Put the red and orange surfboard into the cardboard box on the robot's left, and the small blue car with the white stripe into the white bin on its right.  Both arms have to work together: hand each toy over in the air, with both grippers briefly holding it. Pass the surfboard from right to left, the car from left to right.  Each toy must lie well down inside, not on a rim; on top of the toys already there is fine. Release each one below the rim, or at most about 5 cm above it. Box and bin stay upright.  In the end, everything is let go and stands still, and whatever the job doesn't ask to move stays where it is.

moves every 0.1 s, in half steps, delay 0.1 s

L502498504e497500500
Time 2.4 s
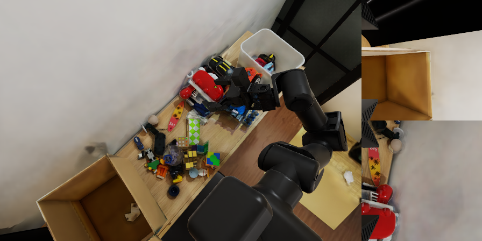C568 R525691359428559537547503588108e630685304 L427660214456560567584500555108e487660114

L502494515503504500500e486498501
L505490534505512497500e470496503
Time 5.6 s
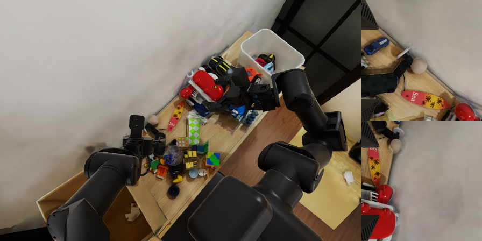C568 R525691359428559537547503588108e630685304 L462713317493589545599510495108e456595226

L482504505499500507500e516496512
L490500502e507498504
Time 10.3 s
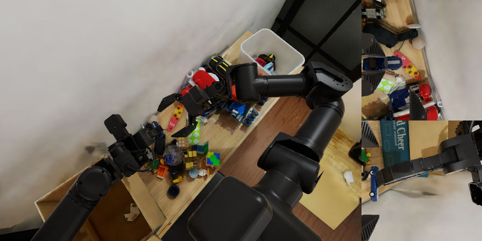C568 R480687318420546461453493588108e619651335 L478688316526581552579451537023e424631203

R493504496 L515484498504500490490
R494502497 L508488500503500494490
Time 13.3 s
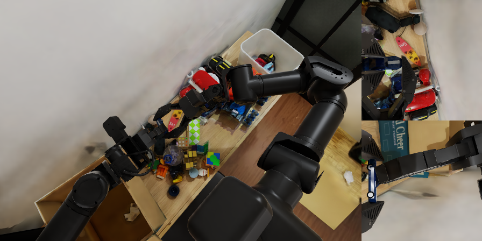C568 R478688316420545461453493588071e617646337 L482683316532577556574443535026e423636201

L499500499500500500518
L499500499500500500507
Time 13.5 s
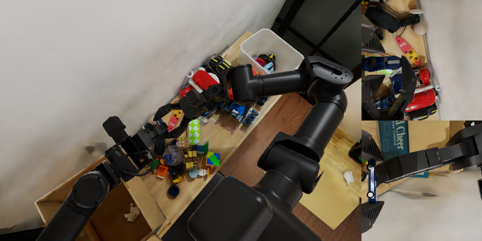C568 R478688316420545461453493588071e617646337 L482683316532577556574443535043e423636201

L492486491e496512486
L488472481501500501500e494508476
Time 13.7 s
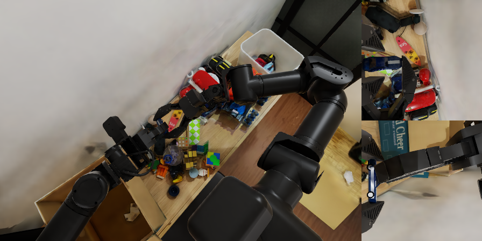C568 R478688316420545461453493588071e617646337 L482682315532577555575444535044e423637200

L480454469504500501500
L474442458504502504500
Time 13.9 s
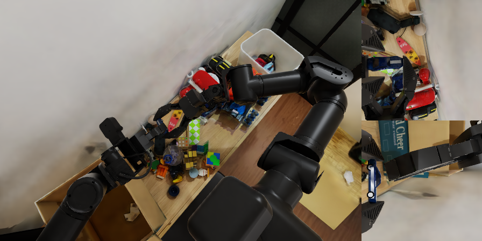C568 R478688316420545461453493588071e617646337 L480678312533576556575443534044e422637196

L476448467504502504500
L483462477
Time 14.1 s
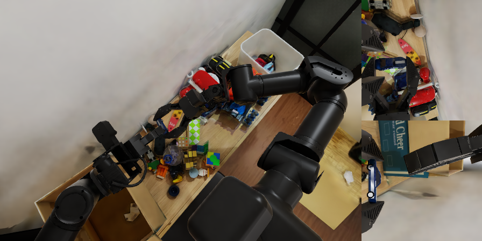C568 R478688316420545461453493588071e617646337 L478672309532575557576443532044e422635192

L491484486
L494494497
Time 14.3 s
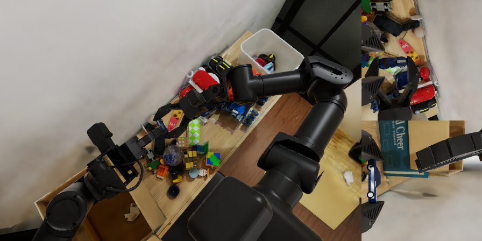C568 R478688316420545461453493588071e617646337 L477670307532575557576443532044e422635191

hold
hold
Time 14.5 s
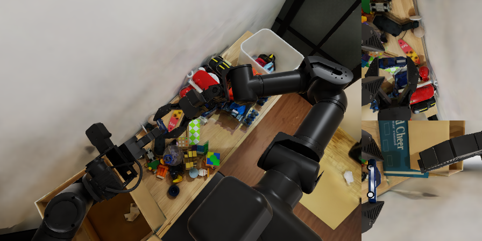C568 R478688316420545461453493588071e617646337 L477670307532575557576443532044e422634190

R500498497e499498501
R497498495499500499490e495490503
R495500490493502496490e492476506
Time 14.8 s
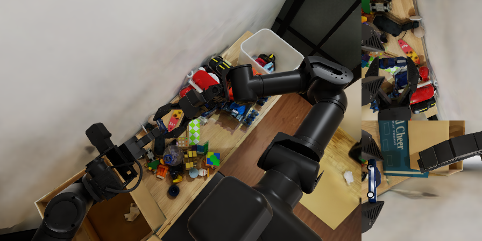C568 R478688316420545461453494588071e617645337 L477670307532575557576443532044e422634190

R497504492490506493490e489468506
R497504497488510492490e489456506
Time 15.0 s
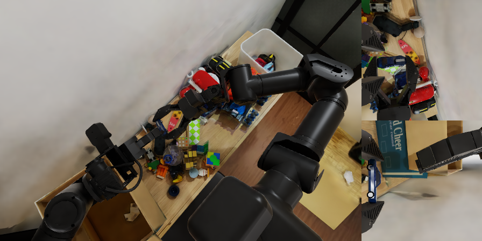C568 R478689315420545460455499589071e616641338 L476670307532576557576444532044e422634190

R496500510487514491490e489442503
R502504528487520488490e490434499
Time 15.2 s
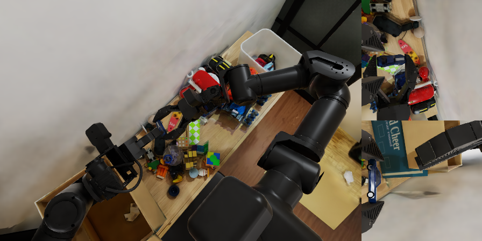C568 R477689315420546462460506591071e614636338 L476670307532576557576444532044e422634190

R510510555486530485490e495426490
R519512584488540484490e500420482
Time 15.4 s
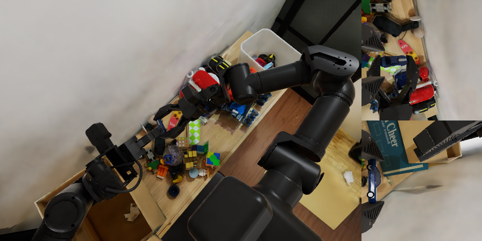C568 R478690323418549471475515596071e613627337 L476670307532576557576444532044e422634190

R533510616491552484490e508416470
R552504646492562485490e516416458
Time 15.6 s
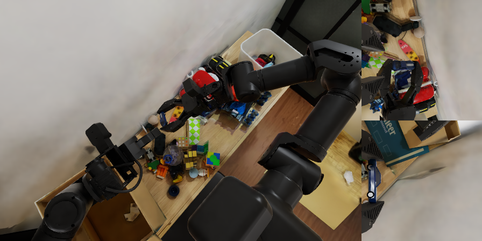C568 R481691332417552481490519598071e614620335 L476670307532576557576444532044e422634190

R579496670495570488490e524418446
R610486692498578490490e529424435
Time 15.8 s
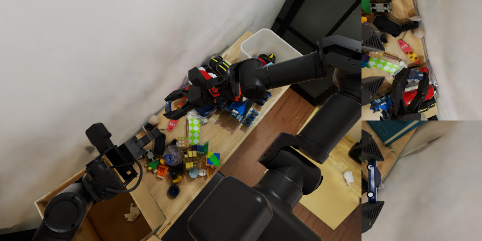C568 R488691349417556501516522596071e616612330 L476670307532576557576444532044e422634190

R644474702498584493490e535432424
R681462699498590496490e541442416
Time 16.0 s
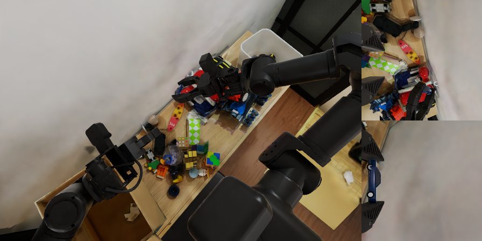C568 R502690370423558526545522586071e619605323 L476670307532576557576444532044e422634190

R714450683499594501490e544452408
R735446654500592506490e544464405
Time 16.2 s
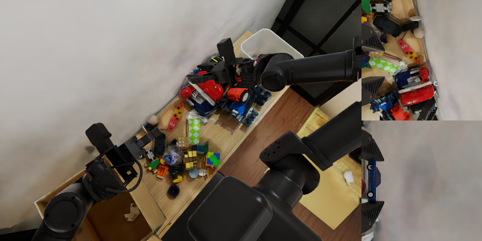C568 R524685390436559550572523565071e623600314 L476670307532576557576444532044e422634190

R747452619499588510490e543478407
R747460581496584513490e540488410
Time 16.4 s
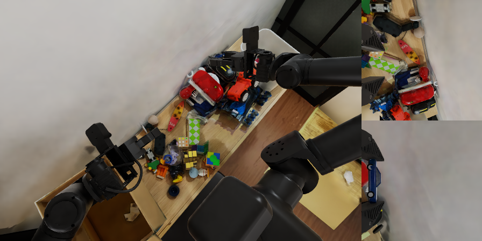C568 R549681403454558567589526538071e628597304 L476670307532576557576444532044e422634190

R734470548496576513490e535496416
R704480518498564514490e531502426
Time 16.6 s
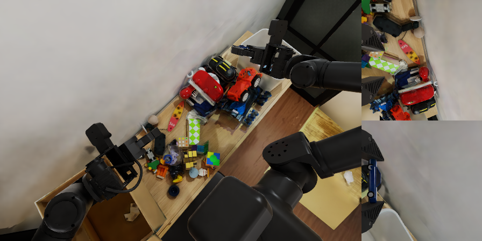C568 R579677409476557578595531506071e632596294 L476670307532576557576444532044e422634190

R667490499498554514490e525506439
R620498492498540511490e517508457
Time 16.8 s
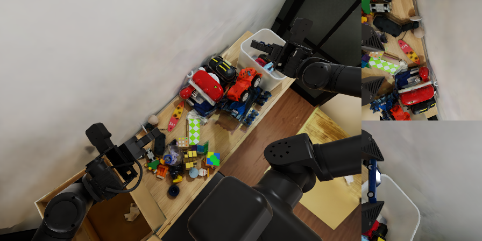C568 R593677409486557581593535491071e633596290 L476670307532576557576444532044e422634190

R566500492499522507490e510506474
R525500496500508503490e505502488
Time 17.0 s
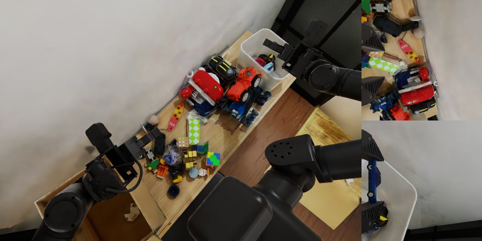C568 R601677409492557582591537483071e635597287 L476670307532576557576444532044e422634190

R504498498
hold
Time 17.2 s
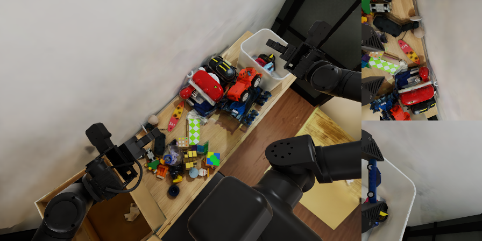C568 R601677408492557582591537482071e635597286 L476670307532576557576444532044e422634190

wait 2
R500516506 L499498499501500501500
R501536511 L497496497
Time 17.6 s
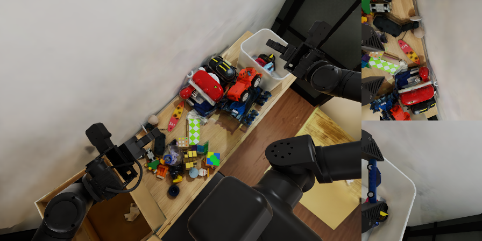C568 R602677409493556582591537482071e635598288 L476670307532576557576444532044e422634190

R502560515 L496496496503502503500
R505570521497498500490 L494494497
